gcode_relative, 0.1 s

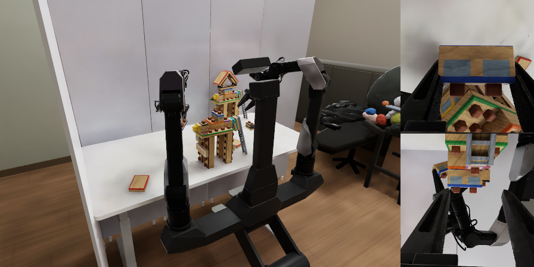R 220 -117 255, 4 81 -59, -100 4 -1, 50. L 313 160 187, 31 -23 -92, 59 -71 38, 63. Camera -638 602 613, 79 -45 -41, -49 -87 0

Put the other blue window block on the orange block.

T1 G91 G1 X0.0 Y0.0 Z0.0 A0.0 B0.0 C0.0 S52.0
T2 G91 G1 X-6.0 Y-5.8 Z6.5 A-1.9 B2.5 C2.3 S22.3
